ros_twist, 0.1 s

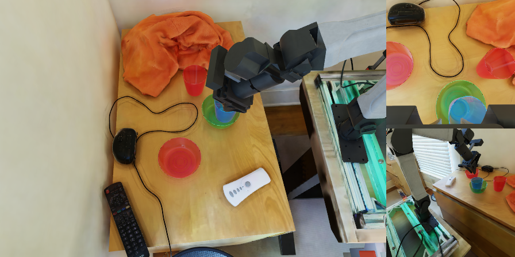R 381 -3 130, 56 -17 -81, -11 -99 13, 29. Camera 456 365 694, 3 -46 -89, -100 -6 0

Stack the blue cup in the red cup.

twist: {linear: {x: -0.006, y: 0.002, z: -0.064}, angular: {x: -0.01, y: 0.18, z: -0.01}}
gripper: {position: 0.028}
